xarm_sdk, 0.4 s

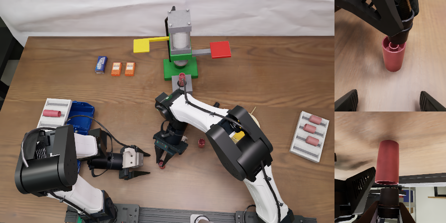R 171 87 72, -65 37 -67, -49 -87 -1, 19. L 171 144 23, 8 -85 -52, -100 -9 0, 58. Camera -6 -4 856, 41 10 -90, 6 -100 -8
right.set_servo_cartesian([170.7, 87.0, 72.0, -179.0, 48.0, -28.3])
right.set_gripper_position(172)
left.set_servo_cartesian([171.0, 144.5, 23.5, -179.9, -59.0, -85.0])
left.set_gripper_position(528)

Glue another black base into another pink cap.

right.set_servo_cartesian([173.9, 89.2, 76.6, -177.0, 46.9, -26.9])
right.set_gripper_position(114)
left.set_servo_cartesian([170.9, 144.2, 23.8, -180.0, -59.0, -85.0])
